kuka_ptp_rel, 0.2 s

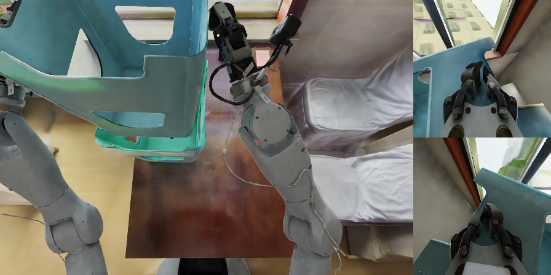R joints 24 -80 32 -49 67 12 -10, 687 -37 843, 82 38 42, 42 10 -90, 0. L joints -10 -71 -95 -49 -10 33 -30, 690 351 835, 90 -27 34, -32 12 94, 0. Camera 303 -13 1205, 31 0 -95, 0 -100 0

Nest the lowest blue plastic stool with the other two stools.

R: PTP_REL {A1 0.12, A2 0.06, A3 -0.10, A4 0.01, A5 -0.11, A6 0.16, A7 0.15}
L: PTP_REL {A1 0.10, A2 0.04, A3 -0.05, A4 -0.14, A5 -0.01, A6 0.04, A7 0.04}
